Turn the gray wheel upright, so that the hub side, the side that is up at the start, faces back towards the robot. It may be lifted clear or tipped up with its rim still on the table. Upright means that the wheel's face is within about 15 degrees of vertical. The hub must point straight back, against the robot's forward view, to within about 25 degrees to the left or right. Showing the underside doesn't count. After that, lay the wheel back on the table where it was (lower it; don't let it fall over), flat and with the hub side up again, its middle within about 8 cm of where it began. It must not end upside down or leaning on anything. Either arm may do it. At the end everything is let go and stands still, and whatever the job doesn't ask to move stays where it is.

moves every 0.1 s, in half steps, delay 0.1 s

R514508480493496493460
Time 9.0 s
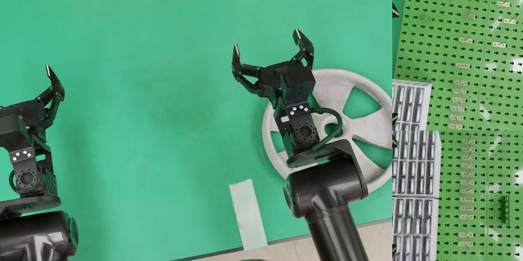C565 R528746416471491595596497529103e572751278 L420742395477487596597488522107e447754256

R528516460488492488460
R549526434482486478460e609496451
R558536415475482471464e633484443
R566538408474480463477
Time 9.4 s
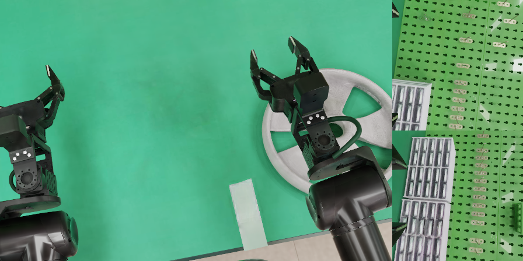C565 R537751402461511592591487540052e587749270 L420742395477487596597488522107e447754256

R564542406472478464488
R563542410470478464500
R563544414468478462500
R557540421468476462500
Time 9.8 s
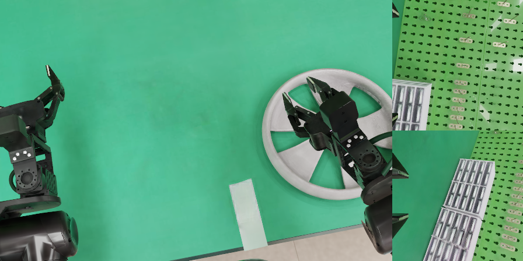C565 R547759386454538580580478556045e606741264 L420742395477487596597488522107e447754256

R554540427468476462500
R551538434470476462500
R546538437470476462500
R543538445470476462500
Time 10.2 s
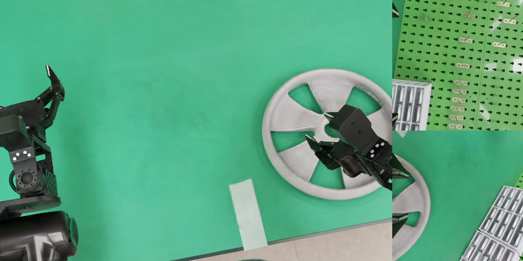C565 R558770370457570557559475576045e621726267 L420742395477487596597488522107e447754256

R535536452470476462500
R534534461470478462500
R530532469470476462500
R526528480472476462500
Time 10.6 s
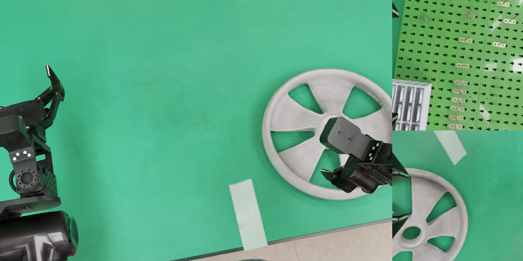C565 R563778360468589533541482589045e626717277 L420742395477487596597488522107e447754256

R523526488472478462500
R515524495472478464500
R508524501474476465500
R501518508481480472500
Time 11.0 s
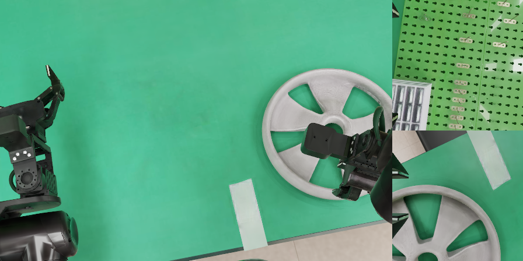C565 R568786355491599507522495597045e622712291 L420742395477487596597488522107e447754256

R498512512484484479500
R498504512492492488500
R496498509
R499496506
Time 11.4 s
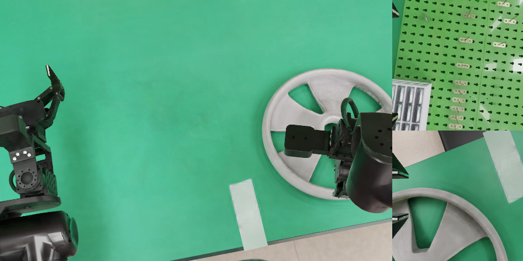C565 R568788357500600500515500599045e616711299 L420742395477487596597488522107e447754256

hold
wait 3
R485518495
R471536493502502500500
R476550489
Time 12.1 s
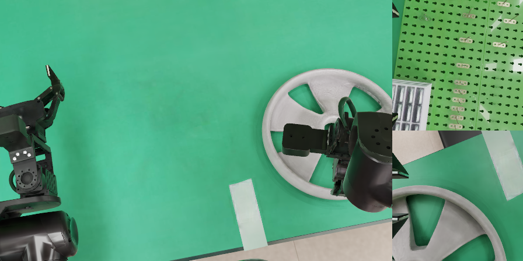C565 R565791357500600501516499599045e615712299 L420742395477487596597488522107e447754256

R487548492
R497540495
R496532497
R496526497
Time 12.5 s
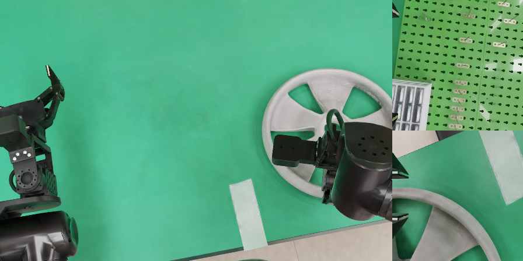C565 R564800356500600501516499599045e612717299 L420742395477487596597488522107e447754256

R496522497
R498518498
R500516498
R498516500
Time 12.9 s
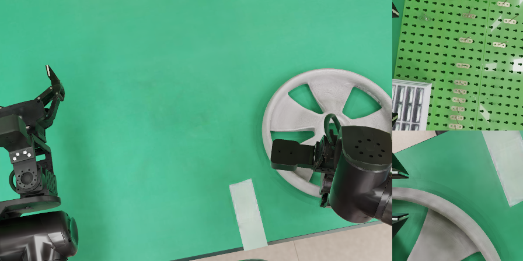C565 R564803356500600501516499599045e611719298 L420742395477487596597488522107e447754256

R498516500
R498514498
R498508498500502500460
R498502500500502502460
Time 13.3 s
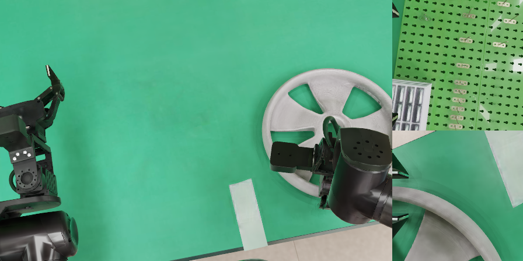C565 R564805356500600501516499599033e610720298 L420742395477487596597488522107e447754256

R498500500500500502467
R502500502500500500483
R502500500500500500483
R502500500500500500483
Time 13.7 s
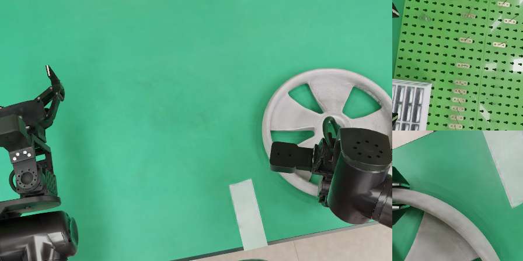C565 R563805356499600500516500599018e611720298 L420742395477487596597488522107e447754256

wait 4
R500496500
R500490500500498498490
R500480502509498498490
R497472508517496497490
R494468513527494497490
R494468513535492496490
